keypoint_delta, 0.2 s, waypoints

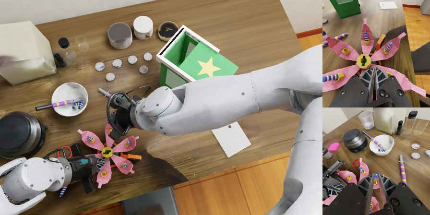R -124 753 182, -64 76 12, 44 23 87, 8. L -147 825 59, 53 81 24, 41 0 -91, 0. Camera 870, 4 96 28, 100 -4 0

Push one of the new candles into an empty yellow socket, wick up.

R495512495504502505497499492 L499501499499502499499502499
